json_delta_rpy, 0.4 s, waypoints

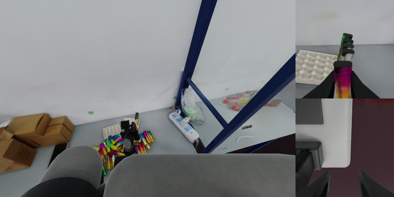R 67 -198 -167, -1 0 -100, 1 -100 0, 38. L 436 155 90, 95 -11 -29, -4 -97 23, 19. Base. Camera 64 62 717, 70 1 -72, 0 -100 0

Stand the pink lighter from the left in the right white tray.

{"right": {"rotation": {"roll": 0.0, "pitch": 0.1, "yaw": 0.0}, "grip": 0.42}, "left": {"position": {"x": 9.1, "y": -0.4, "z": -5.7}, "rotation": {"roll": 0.2, "pitch": -0.2, "yaw": -0.1}, "grip": 0.16}}
